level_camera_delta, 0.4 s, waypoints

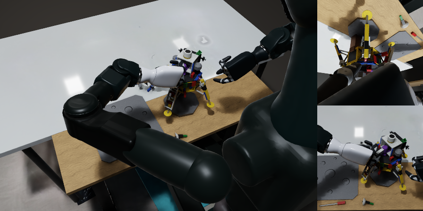R 209 664 672, -61 75 23, -39 -4 -92, 31, tips -29 55 215, -22 102 208, -28 67 143, -46 80 131, -69 89 130. L 80 669 691, 54 50 67, 81 -9 -58, 12, tips 9 78 217, 3 111 213, 16 73 153, 34 84 140, 58 94 142. Camera 901, 0 78 63, 100 0 0

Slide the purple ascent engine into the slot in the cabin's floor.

R500500499500501500505t500502500i500498500 L502499504500501499488t500500500m500500500
